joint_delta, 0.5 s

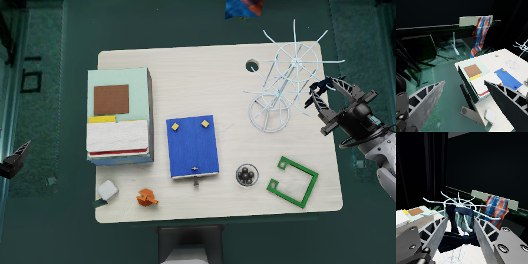R joints -60 4 15 -100 72 -39 16, 425 -334 409, 83 53 -16, 55 -83 14, 43. L joints 140 -43 -133 -113 -40 28 -38, 345 386 357, 72 -34 -60, -40 -91 4, 78. Camera 149 -38 1163, 23 -1 -97, -5 -100 0

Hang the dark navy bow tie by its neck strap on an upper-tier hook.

R503482505505488512488457
